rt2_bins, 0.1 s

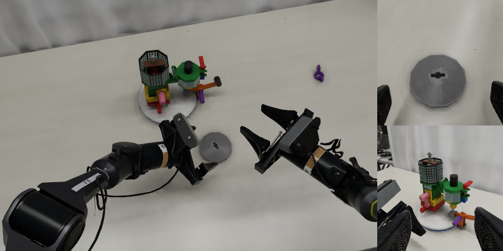R 338 -177 214, 76 63 -17, 64 -77 0, 59. L 354 -67 64, 28 -73 -63, -93 -36 0, 98. Camera -6 9 986, 42 -5 -91, -13 -99 0

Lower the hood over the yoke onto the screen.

0 128 128 128 128 128 128 100 128 127 127 128 127 128 3
